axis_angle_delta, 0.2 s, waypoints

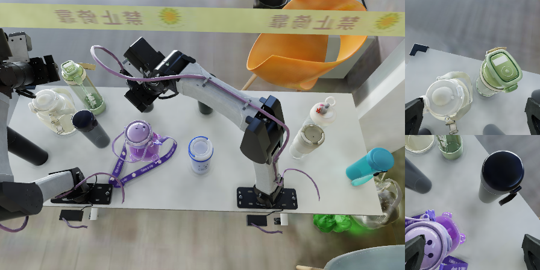R 271 89 262, 32 46 -83, 82 -58 0, 88. L 289 382 328, 67 16 -72, 24 -97 0, 89. Camera -177 -99 926, 42 1 -91, 3 -100 0

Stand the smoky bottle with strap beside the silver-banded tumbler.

right position: 3.7 -0.4 -0.5; rotation: 0.57 -0.43 0.70 4.3; gripper: 9.0
left position: 0.0 0.0 0.0; rotation: -0.25 0.78 -0.58 0.2; gripper: 9.0
